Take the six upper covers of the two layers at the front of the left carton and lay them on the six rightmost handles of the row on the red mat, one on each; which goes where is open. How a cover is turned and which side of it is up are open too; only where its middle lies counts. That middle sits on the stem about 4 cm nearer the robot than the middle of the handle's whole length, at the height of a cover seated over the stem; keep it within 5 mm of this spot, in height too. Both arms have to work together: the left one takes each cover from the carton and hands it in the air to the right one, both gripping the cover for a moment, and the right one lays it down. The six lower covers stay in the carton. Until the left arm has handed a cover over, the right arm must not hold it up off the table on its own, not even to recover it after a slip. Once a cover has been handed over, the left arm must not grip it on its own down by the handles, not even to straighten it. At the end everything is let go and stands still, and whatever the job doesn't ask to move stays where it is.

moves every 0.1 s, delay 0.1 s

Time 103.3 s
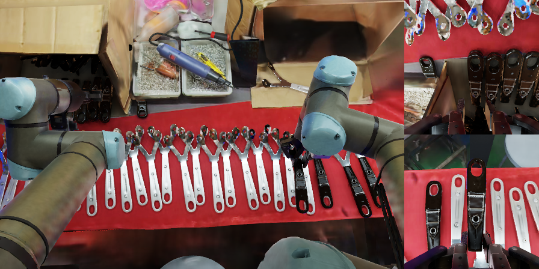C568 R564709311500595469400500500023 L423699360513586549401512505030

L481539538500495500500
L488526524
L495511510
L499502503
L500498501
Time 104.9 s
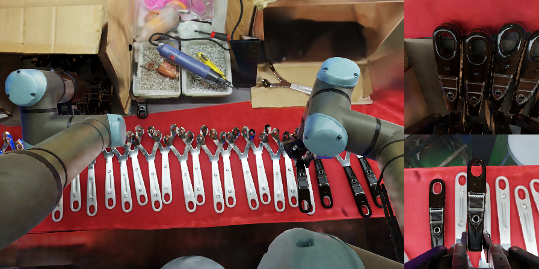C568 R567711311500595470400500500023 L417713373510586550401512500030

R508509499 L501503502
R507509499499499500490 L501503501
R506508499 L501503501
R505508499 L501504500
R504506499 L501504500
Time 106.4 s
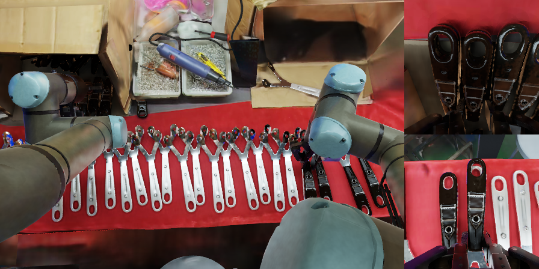C568 R573717311500595469400500499023 L417716373510586550401512500030

R499504499
R499504499
R499503499
R499504499 L500501500
R499504499
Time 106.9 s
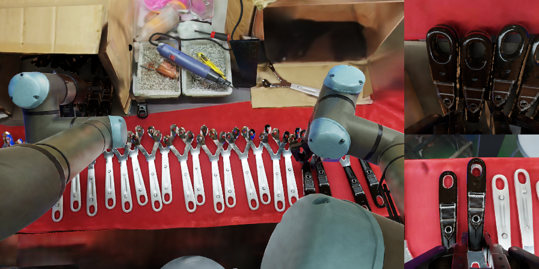C568 R573718311500595469400500499023 L417717373510586550401512500030

R499505499
R499504498 L500501500
R499503498
R499503499
R500504499
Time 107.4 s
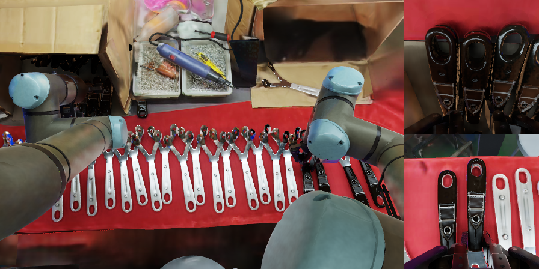C568 R573719311500595469400500499023 L417717373510586550401512500030

R500504499 L500501500
R499503499
R499502499500499500514 L500501500500500500469
R499502499 L500500499500500500469
L500500499500500500470
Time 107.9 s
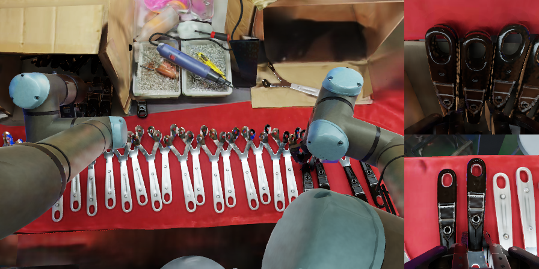C568 R573720311500595469400500499030 L417717373510586550401512500027

R499501500500500500496 L500501499500500500473
R499501499500500500490 L500501499500500500473
R499501499500500500491 L500501499500500500473
R500501499 L500501499
hold
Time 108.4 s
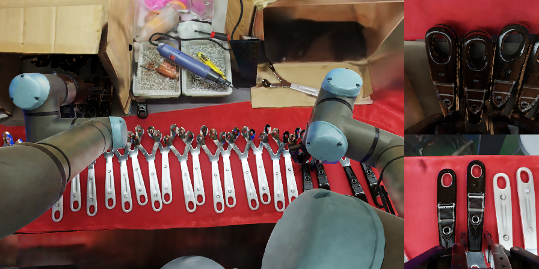C568 R573721311500595470400500498027 L417717373510586550401512500026

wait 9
R499494500 L500495500
R499488500 L499489500
R500483500 L499484498
R500482501 L500481499
R500482501 L501481496
R500482501 L501482495
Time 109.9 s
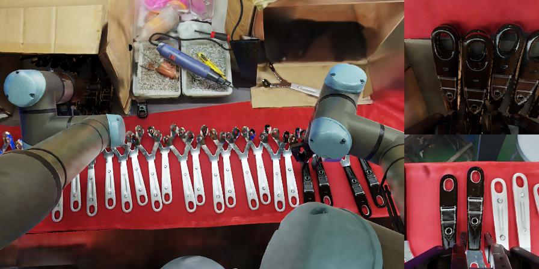C568 R573715311500595469400500498027 L416712372510586550401512500026

R500488501 L500488496
R500488501500500500507 L500489495
R500487501500500500507 L500489493
R500488501500500500507 L500489494
R500494501 L500494498
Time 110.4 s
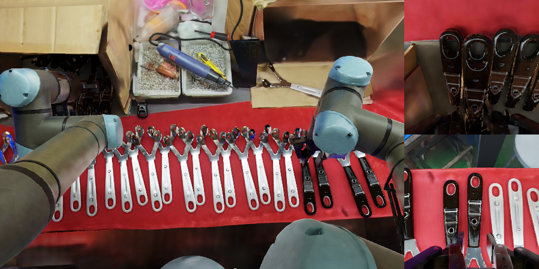C568 R573709311500595469400500498034 L416707369510586550401512500026

L500498501
L500498501
L500498501
L500498501
L501498501
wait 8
L503496495500501500490
L511488480500503500490
L522478458500505500490
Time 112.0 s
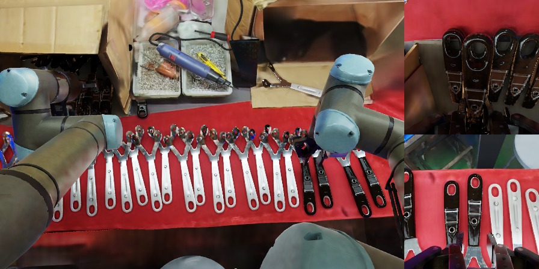C568 R573709311500595469400500498034 L418705368511586550401512501026

L531471438500507500490
L535471424500509500490
L534477416500510500490
L529486415500510500490
L523494422500509500490
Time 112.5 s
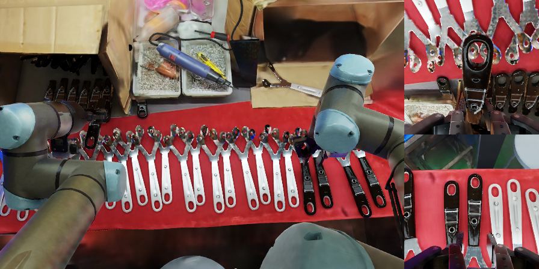C568 R573709311500595469400500498034 L431694339517586549402512513026

L516501437500507500490
L510504459500505500490
L504503481
L501502495
hold
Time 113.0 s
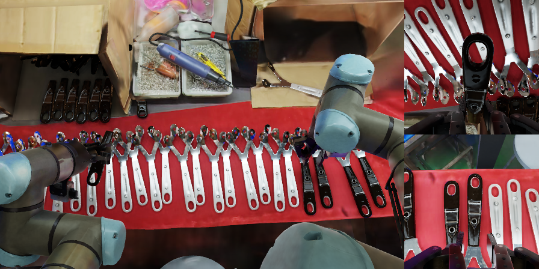C568 R573709311500595469400500498034 L437693318521585548403512521026

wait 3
R497500503
R488497511501501500500
R474494523501502499500
R457491535502503499500
R440489543502504499500
R424487546503505500500
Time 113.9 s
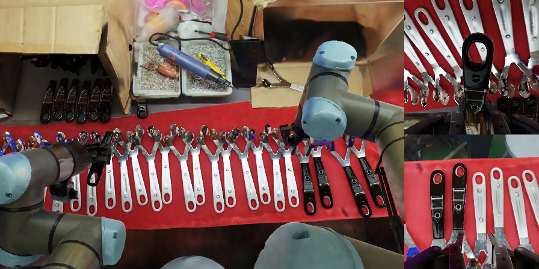C568 R559705322500596472400501502034 L437694318521586547403512522026

R408485546502505500500
R394484541502505501500
R381483533501506501500
R373483521500506501500
R368482508499506501500
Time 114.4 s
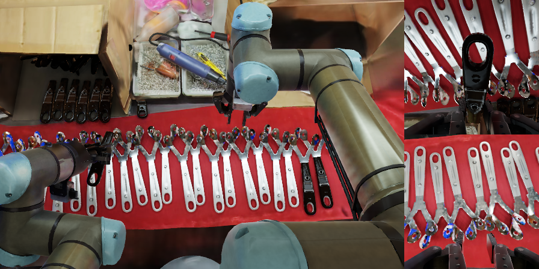C568 R516698338497597475400500510034 L437694318521586547403512522026

R368483495498505501500
R373484483498505501500
R383486474498505500500
R398488469497504500500
R416491469497504500500
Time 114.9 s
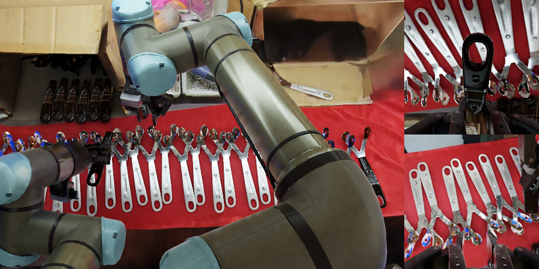C568 R455689332494596472402499519034 L437694318521586547403512522026

R437494473497502500500
R462497481
R484499492
R497501498
hold
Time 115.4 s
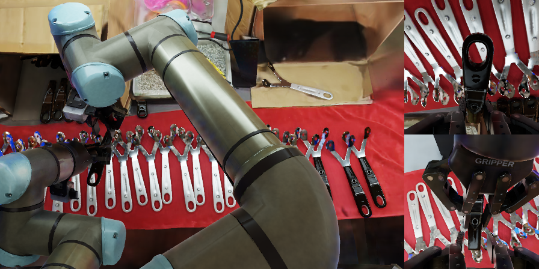C568 R438687324493595470402500520034 L437694318521586547403512522026

hold
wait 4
L500497501
L500493501
L501490502
L501489503
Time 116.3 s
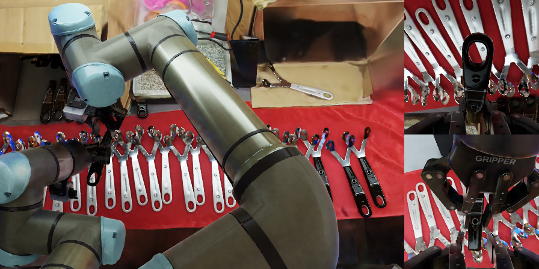C568 R438688324494595470402500520034 L437692318521586547403512522026

L501490503
L500489502
L500490501
L500492501
L500495501
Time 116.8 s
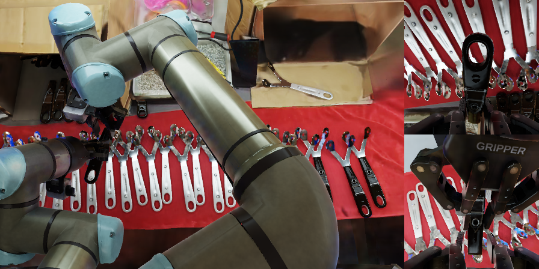C568 R438688324494595470402500520034 L437688318521586547403512522026

L500497501
hold
hold
hold
R500500500500501500466
R500500500500501500466
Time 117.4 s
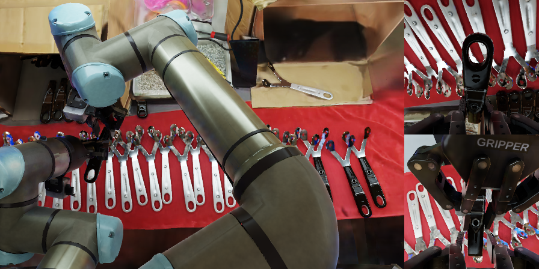C568 R438688324494595470402500520033 L437688318521586547403512522026

R500500500500501500468
R500499500500500500476
R500499500500500500476
R500499500500500500476
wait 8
L500500500500499500514
L500500500500499500512
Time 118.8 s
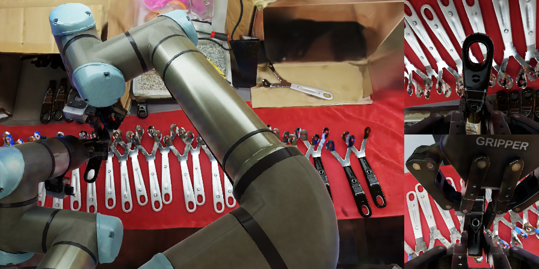C568 R438688324493595470402500521025 L437687318521586547403512521026

L500499499500499500512
L500500498500500500506
L499495495
L497492492
L496488490
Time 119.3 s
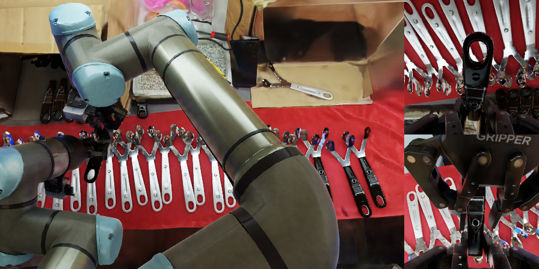C568 R438688324493595470402500521025 L436685317520585548403512520038

L497487491
L498492495
L499497497
hold
hold
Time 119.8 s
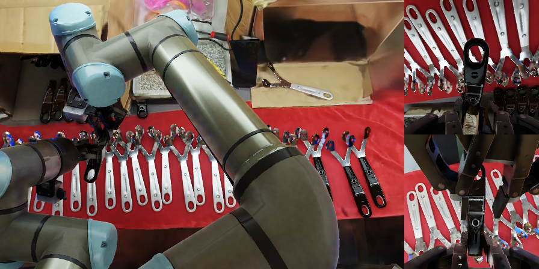C568 R438688324493595470402500521025 L435682315520585548403512521038

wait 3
R506501503
R524504511501498500490
R552509520502497500490
R580513527503495500490
R602517527502495500490
R619519521502494499490
R629522511501493499490
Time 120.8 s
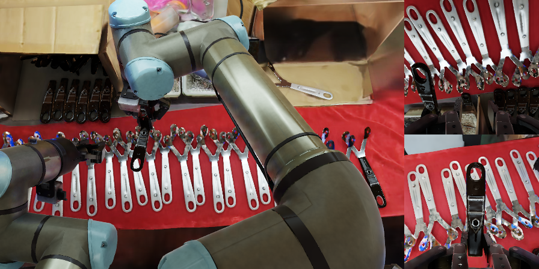C568 R474694334495596472401499514024 L435682315520585548403512521038

R633522498501492499490
R630523485500492500490
R622522472499493499490
R609522463498493500490
R591519459497493500490
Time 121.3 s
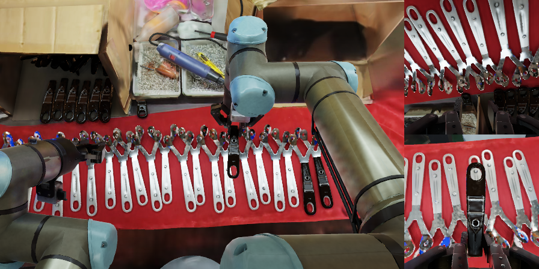C568 R526703329499596472400500504024 L435682315520585548403512521038

R572516460498494500490
R552512466498496500490
R531508478
R514504490
R503501498
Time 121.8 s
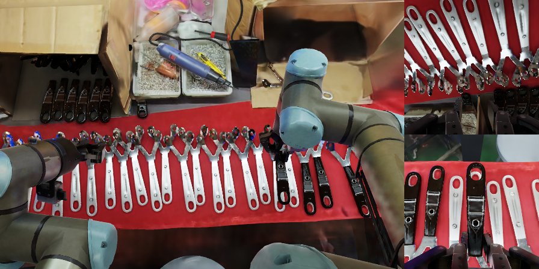C568 R553709314501595469400500497024 L435682315520585548403512521038

hold
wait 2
L500501506
L497506519500498502500
L493513539500495503500
L489523556500492505500
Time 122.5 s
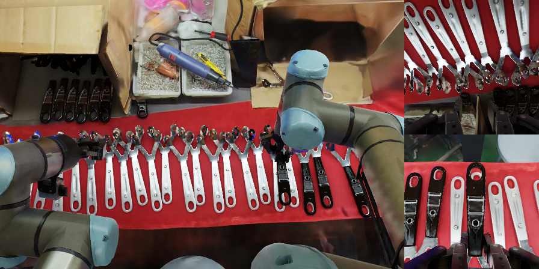C568 R553709314501595469400500497024 L434684321518586548402510518038

L488533567500491505500
L486543569500490505500
L486550566501491505500
L486552556501491505500
L488546543501493504500
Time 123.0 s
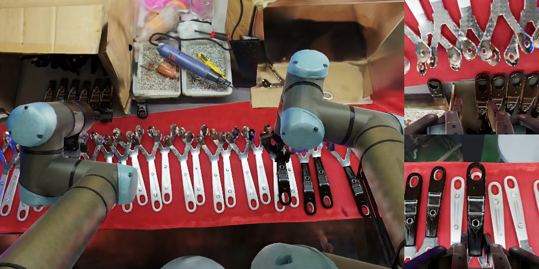C568 R553709314501595469400500497024 L429701347505587549400503506038

L492531527500495502500
L497514512
L499502504
L500498501
hold
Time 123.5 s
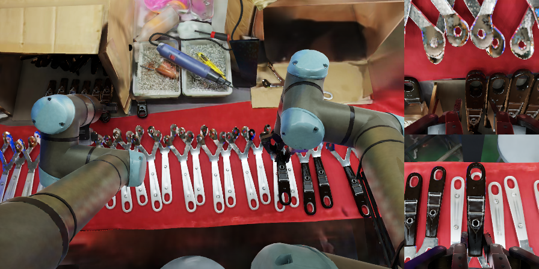C568 R553709314501595469400500497024 L426712356500587549400500500038

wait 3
R505504500 L499501501
R509508500 L499503501
R508508500 L500503501
R507507500 L500503501
R507507500 L500503501
R508508499 L499504501
R507507499 L499503501
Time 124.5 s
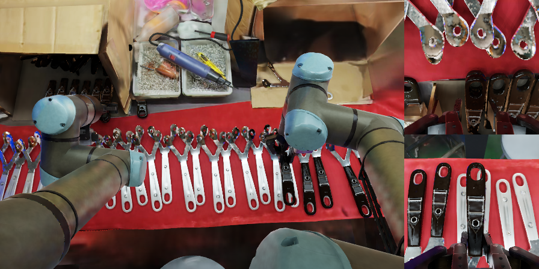C568 R557713314501595469400500497024 L426713356500587549400500500038

R506507499 L499503501
R506507500 L500503501
R505506500 L500503501
R505505500 L500502501
R505505499 L500502500
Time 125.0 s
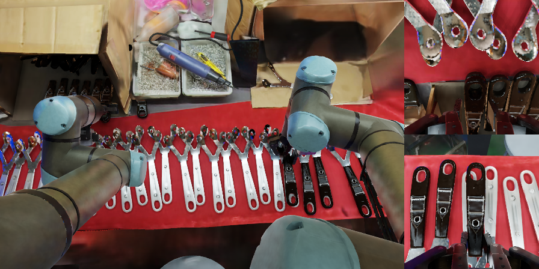C568 R559715315501595469400500497024 L426714356500587549400500500038

R505505499 L500503500
R504504499 L500503500
R503504500 L500503500
R503503499 L500502500
R503503499 L500502500
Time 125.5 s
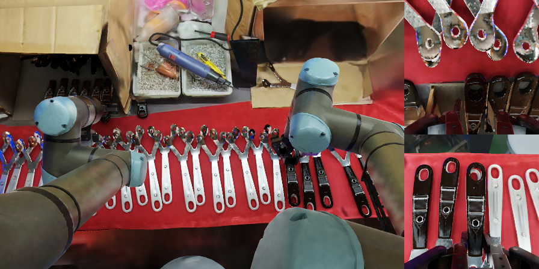C568 R561717315501595469400500497024 L426715357500587550400500500038

R502503499 L500503500
R500503500 L500503500
R500504500 L500503500
R500503499 L500502499
R500503499 L500502499
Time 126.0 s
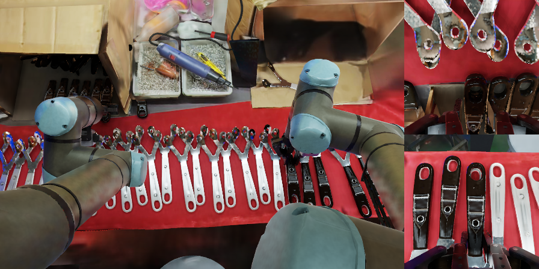C568 R561718315501595469400500497024 L426716357500587550400500500038

R500502499 L500502500
R500503500 L500502500
R500503499 L500502500
R500504499 L500502500
R500503499 L500502500
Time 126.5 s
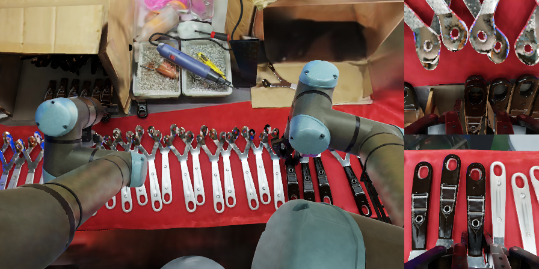C568 R561719315501595469400500497024 L426716357500587550400500500038

R500503500 L500502500
R500503500
R500504499
R500503499500499500514 L500501500500501500461
L500501500500501500461
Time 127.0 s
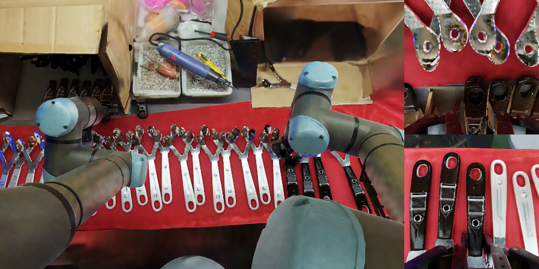C568 R561720315501595469400500497024 L426716357500587550400500500037

L500501500500500500462
R499500500500500500496 L499501500500500500469
R499500500500500500490 L499501500500500500469
R500500500500500500490 L500501500500500500469
hold
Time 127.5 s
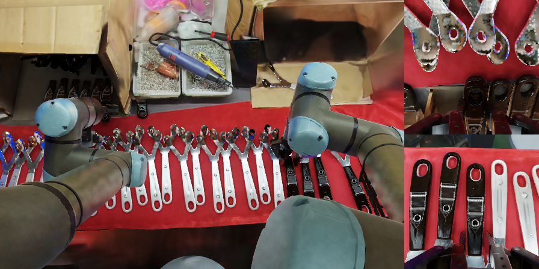C568 R561720315501595469400500496028 L426717357501587550400500501030

hold
hold
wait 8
R500495500
R500491500 L500500499
R500489500
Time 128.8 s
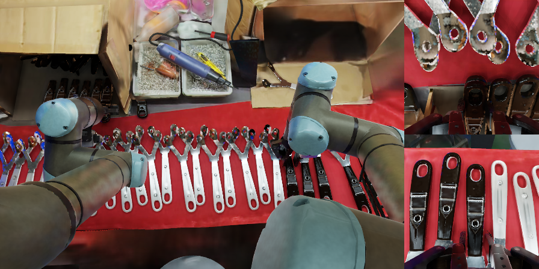C568 R561719314501595469400500496028 L426717357500587550400500500030

R500490500 L500499499
R500490500
R500490501
R500491501
R500492501
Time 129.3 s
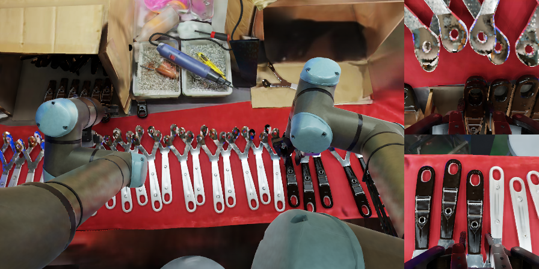C568 R561715314501595469400500496028 L426717357500587550400500500030

R500492501
R500493501
R500494501 L500499501
R500494500
R500494500
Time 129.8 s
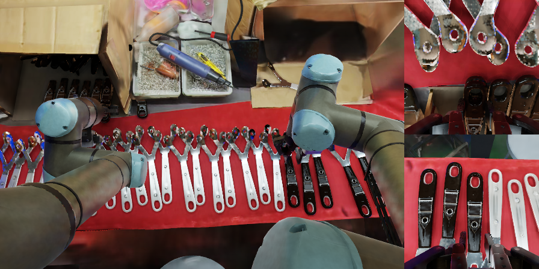C568 R561713314501595469400500496028 L426717356500587549400500500030

R500495500
R500496501500500500506 L500499501
R500496501500500500506
R500496501500500500506 L500499500
R500496500
